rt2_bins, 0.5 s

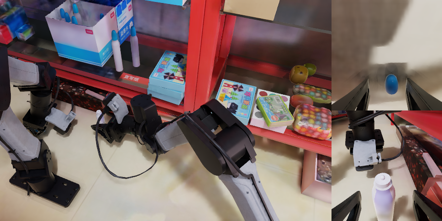R 226 256 79, 2 97 -23, 100 -2 0, 68. L 162 467 16, -9 33 -94, -98 -22 2, 49. Camera -221 -142 736, 63 25 -74, 38 -93 0

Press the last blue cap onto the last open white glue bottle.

0 126 128 128 128 128 128 116 126 124 128 129 128 138 172
